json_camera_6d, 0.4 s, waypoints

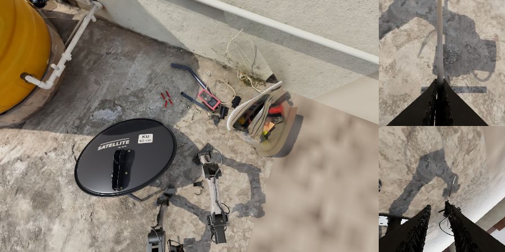R 145 645 977, -6 65 76, 27 74 -61, 40. L -58 886 1112, 56 2 83, 18 97 -14, 12. Camera 1301, 0 -17 -99
{"right": {"position": [0.145, 0.645, 0.977], "rotation": [0.962, -0.164, 0.221, 0.267, 0.745, -0.612], "gripper": 0.040}, "left": {"position": [-0.058, 0.886, 1.112], "rotation": [0.808, -0.224, -0.544, 0.177, 0.974, -0.139], "gripper": 0.012}}

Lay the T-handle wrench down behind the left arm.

{"right": {"position": [0.147, 0.645, 0.998], "rotation": [0.966, -0.163, 0.203, 0.252, 0.783, -0.569], "gripper": 0.040}, "left": {"position": [-0.058, 0.878, 1.142], "rotation": [0.797, -0.219, -0.563, 0.192, 0.975, -0.107], "gripper": 0.000}}
